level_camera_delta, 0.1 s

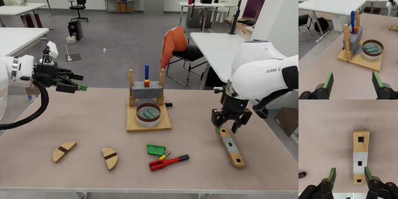R 318 486 442, 0 99 -12, 100 0 3, 59. L -244 343 548, 79 44 42, 47 0 -88, 81. Camera 563, 2 61 79, 100 -3 0

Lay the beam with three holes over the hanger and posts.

R509503494494500500499 L500500500500500500501
